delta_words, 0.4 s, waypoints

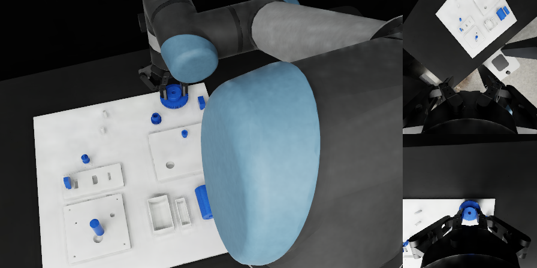R -55 711 529, 0 100 0, 97 0 25, 31. L -285 433 96, -2 100 0, 90 2 -44, 85. Camera 757, 1 86 51, 100 -1 0

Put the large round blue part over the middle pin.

R up 38 near 1 close 31 L right 0
